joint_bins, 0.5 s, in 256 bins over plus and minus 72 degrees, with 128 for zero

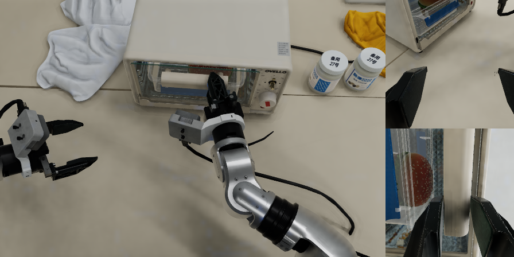R joints -60 -29 52 1 -37 46 9, 441 -40 144, 97 21 -10, 10 0 99, 24. L joints -35 68 -9 15 -45 18 -62, 331 182 115, 45 -81 -38, -87 -49 2, 70. Camera 92 -13 654, 45 1 -89, 3 -100 0

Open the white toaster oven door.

152 130 141 109 108 144 110 41 128 128 128 128 128 128 128 217
